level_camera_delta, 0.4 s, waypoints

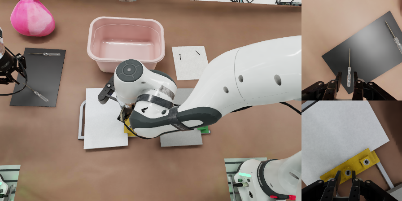R -8 792 261, 0 100 0, 47 0 88, 25. L -443 742 371, 0 100 0, 56 -1 83, 27. Camera 859, 9 92 37, 99 -10 0

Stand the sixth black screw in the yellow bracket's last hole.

R544466509498505499499 L500500500500500500501
